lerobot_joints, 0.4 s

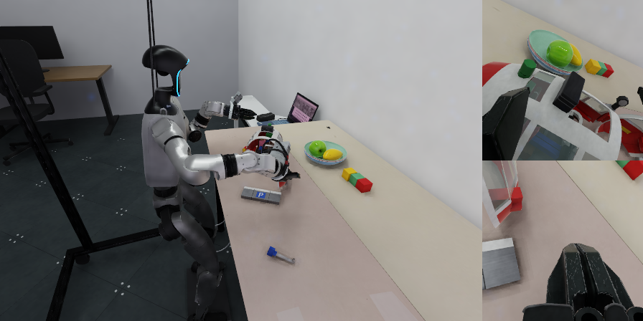R joints -43 -76 26 15 35 17 44, 374 -254 126, 67 37 -64, 68 -65 34, 0. L joints -31 24 18 -34 -90 57 47, 350 118 195, 94 -29 -18, -16 -84 52, 81. Camera 69 -845 587, 20 83 -53, 97 -23 0
{"right_j1.pos": -43.0, "right_j2.pos": -76.5, "right_j3.pos": 26.4, "right_j4.pos": 15.2, "right_j5.pos": 35.4, "right_j6.pos": 17.0, "right_j7.pos": 43.6, "right_grip.pos": 0, "left_j1.pos": -30.7, "left_j2.pos": 24.1, "left_j3.pos": 18.2, "left_j4.pos": -34.0, "left_j5.pos": -90.1, "left_j6.pos": 57.3, "left_j7.pos": 46.9, "left_grip.pos": 99}

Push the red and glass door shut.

{"right_j1.pos": -59.1, "right_j2.pos": -61.0, "right_j3.pos": 32.4, "right_j4.pos": 38.4, "right_j5.pos": 28.8, "right_j6.pos": 15.1, "right_j7.pos": 54.0, "right_grip.pos": 0, "left_j1.pos": -30.7, "left_j2.pos": 24.1, "left_j3.pos": 18.2, "left_j4.pos": -34.0, "left_j5.pos": -90.1, "left_j6.pos": 57.3, "left_j7.pos": 46.9, "left_grip.pos": 100}
